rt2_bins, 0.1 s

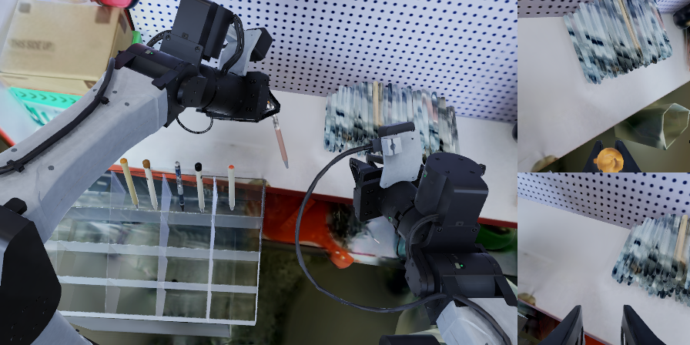R 295 -187 166, 84 25 -48, 28 -96 -1, 26. L 381 -43 194, 30 -68 -67, -43 -72 55, 8. Camera -2 1 701, 46 -4 -89, -1 -100 4

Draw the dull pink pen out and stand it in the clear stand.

0 126 121 130 126 134 121 186 123 129 130 134 120 128 255
